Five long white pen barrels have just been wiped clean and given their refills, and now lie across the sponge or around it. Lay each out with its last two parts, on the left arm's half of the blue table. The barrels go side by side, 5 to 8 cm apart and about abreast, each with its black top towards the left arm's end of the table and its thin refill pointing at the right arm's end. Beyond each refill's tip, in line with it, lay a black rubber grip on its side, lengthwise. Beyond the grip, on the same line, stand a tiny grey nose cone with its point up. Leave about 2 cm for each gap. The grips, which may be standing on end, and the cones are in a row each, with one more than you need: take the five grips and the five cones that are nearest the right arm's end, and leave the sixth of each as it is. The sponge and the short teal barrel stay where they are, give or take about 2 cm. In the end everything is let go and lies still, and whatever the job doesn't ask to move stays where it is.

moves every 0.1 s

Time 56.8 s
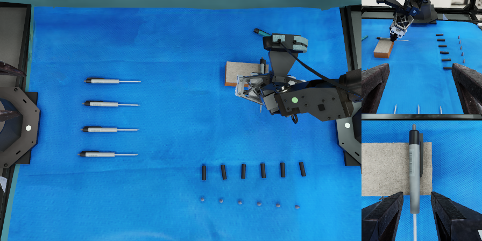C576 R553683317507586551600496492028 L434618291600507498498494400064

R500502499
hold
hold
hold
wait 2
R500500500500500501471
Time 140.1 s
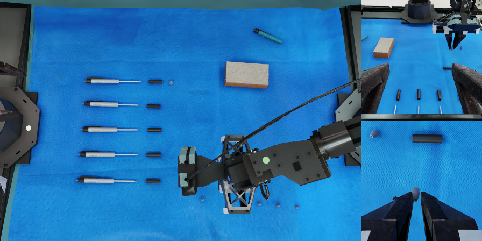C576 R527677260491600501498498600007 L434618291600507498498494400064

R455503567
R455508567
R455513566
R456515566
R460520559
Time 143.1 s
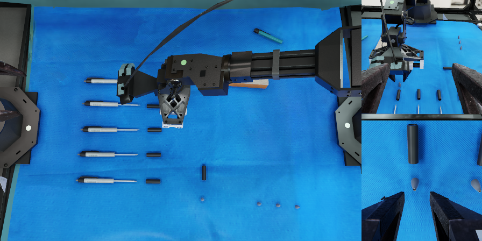C576 R497686305493600502500498600026 L434618291600507498498494400064

R530462462
R543471447
R549480438
R551485438
R552489440
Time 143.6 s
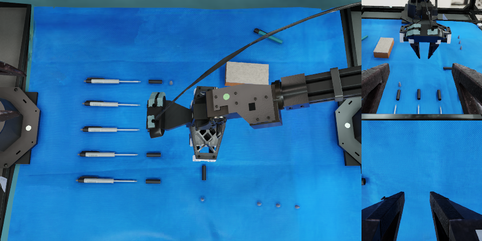C576 R515677283492600502501499600026 L434618291600507498498494400064

R553494442
R553497442
R554500442
R553503445
R550506448
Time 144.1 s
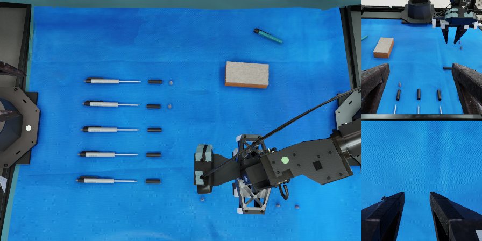C576 R536676258492600502501498600026 L434618291600507498498494400064

R543508457
R537510465
R526511478
R517512487
R510509495
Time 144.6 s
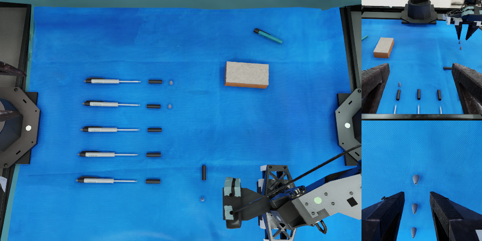C576 R546679245491600501500499600026 L434618291600507498498494400064

R507506499
R506505501
R506505501
R506505501
R505505501
R505504500
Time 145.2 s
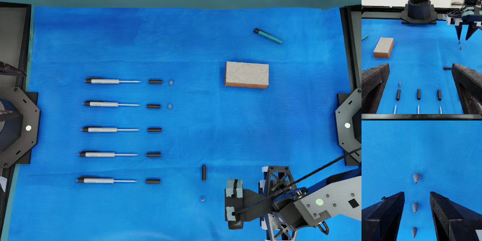C576 R547680245491600502500498600026 L434618291600507498498494400064

R503503501
R501501500
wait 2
R501509500
R501516500
R500522500
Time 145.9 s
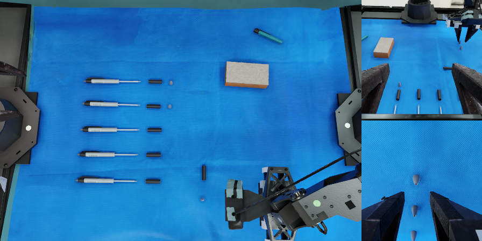C576 R548684245492600503500497600026 L434618291600507498498494400064

R500522501
R499519500
R499514500
R500509500
R501507501
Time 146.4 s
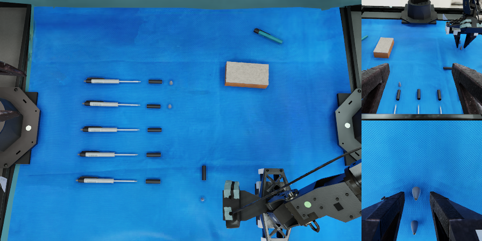C576 R548690245492600503500497600026 L434618291600507498498494400064

R500503501
hold
hold
hold
hold
R499500500499500500474
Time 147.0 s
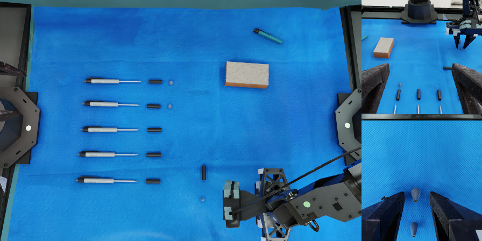C576 R548691245492600503500497600019 L434618291600507498498494400064

R499500500499500500474
R500500501499500500487
R500500501500500500493
R500500501500499500493
R500500500500499500493
R500494500
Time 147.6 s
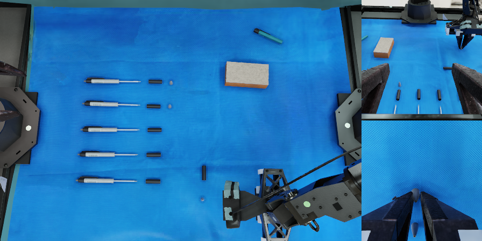C576 R548691245491600502499498600007 L434618291600507498498494400064

R500488501
R499483500
R497477499
R495479498
R494482497
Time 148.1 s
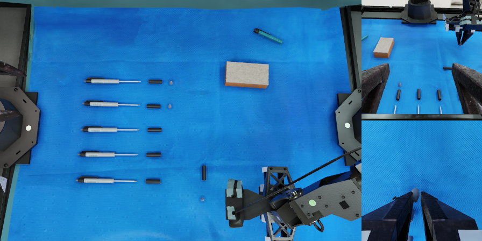C576 R550687246494600503499497600007 L434618291600507498498494400064

R494488496
R493490496
R493491496
R494491497
R494491497
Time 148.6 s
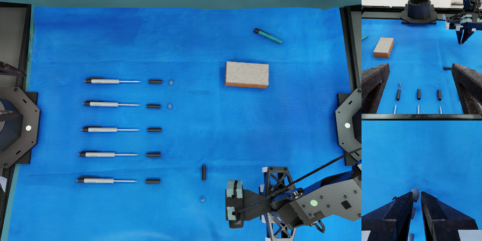C576 R549685245493600503499497600007 L434618291600507498498494400064

R495493497
R496495498
R499498500
hold
hold
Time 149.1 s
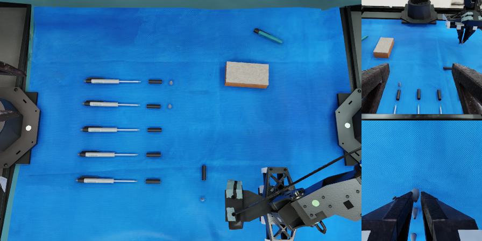C576 R548684245492600502499498600007 L434618291600507498498494400064

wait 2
R495495505
R490489509
R472485523
R458485535
R447490546
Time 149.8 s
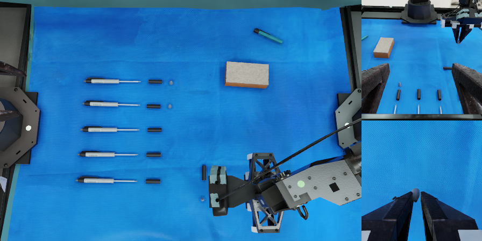C576 R537678253490600501498498600007 L434618291600507498498494400064

R444497550
R443503551501502498493
R443506550
R442511549
R442513548
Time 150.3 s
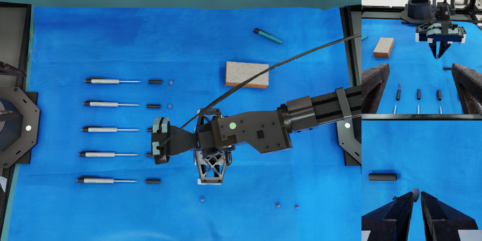C576 R512678276491600502498498600007 L434618291600507498498494400064

R449519543
R454523539
R469525525
R480525515
R490520504
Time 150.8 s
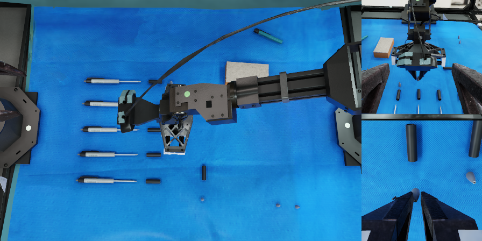C576 R497687291492600502500498600007 L434618291600507498498494400064

R496517499
R498510498
R499507497
R500505497
R500503497
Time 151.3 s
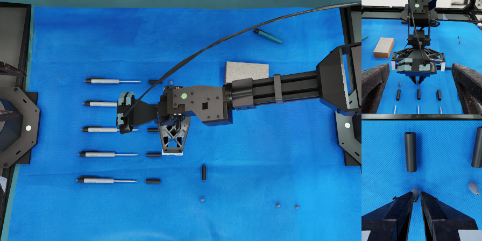C576 R496690291491600502500498600007 L434618291600507498498494400064

R500503498500500500520
R500503498500501500520
R500503498500500500515
R501502498
R501501498
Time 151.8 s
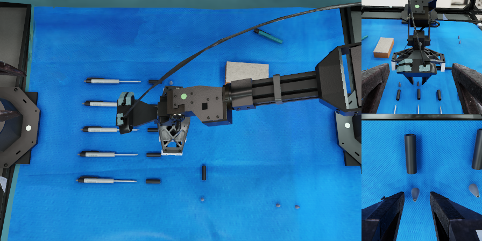C576 R496690291491600502500498600026 L434618291600507498498494400064

hold
R502502498
R502501499
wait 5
R500490500
R499479500
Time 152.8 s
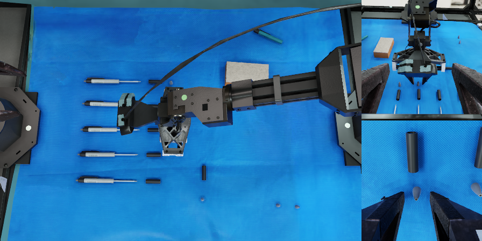C576 R497691290493600502499498600026 L434618291600507498498494400064

R509469493
R516458486
R533459472
R548469463
R556477458
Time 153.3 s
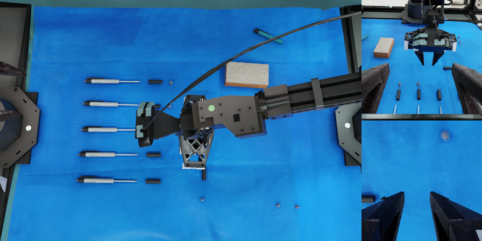C576 R510679280493600502500498600026 L434618291600507498498494400064

R558483457
R559488459499499501500
R559492459
R559495460
R560499459
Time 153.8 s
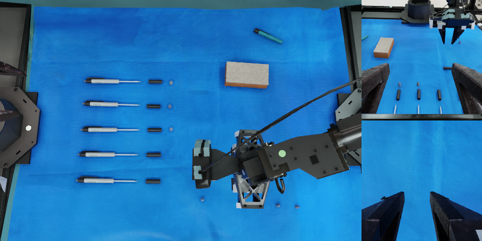C576 R536676260493600502501498600026 L434618291600507498498494400064

R557502461
R554504463
R544507471
R537509476
R524510486
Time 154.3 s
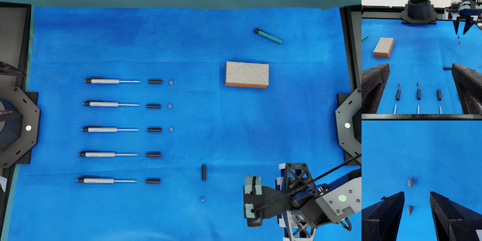C576 R557678245492600502500498600026 L434618291600507498498494400064

R514510492
R506507498
R502504500
R500502501
R501503502
R501503502
R500502502
R501502502
R501502502
R500502501
hold
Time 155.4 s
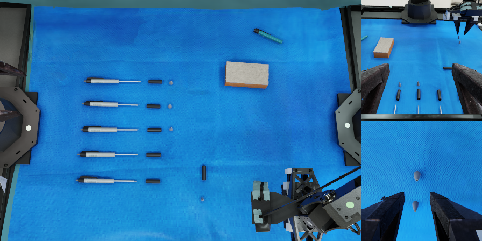C576 R559680244491600502499498600026 L434618291600507498498494400064

hold
hold
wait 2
R499507500
R499515500
R499520501
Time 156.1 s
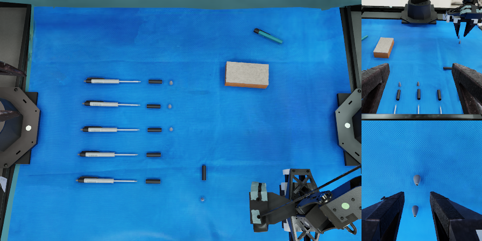C576 R559684244492600502499498600026 L434618291600507498498494400064

R500523501
R500519501
R500515501
R501510501
R500507501
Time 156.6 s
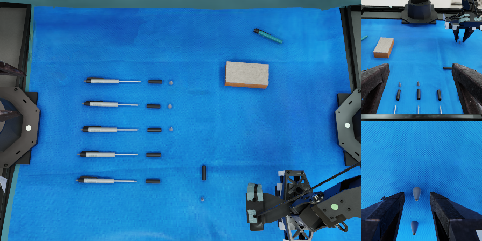C576 R559690244492600502499498600026 L434618291600507498498494400064

R500504501
R500502501
hold
hold
hold
R500500501500501500473
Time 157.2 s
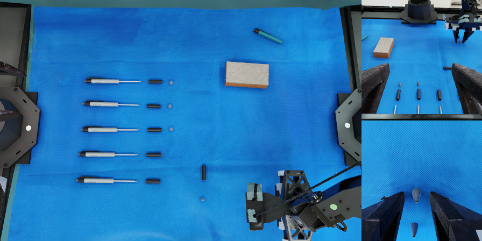C576 R559691244492600502499498600020 L434618291600507498498494400064

R500500501500501500473
R500500500500501500486
R500500500500500500493
R500500500500500500493
R501500500500500500493
R500494500
R500489500
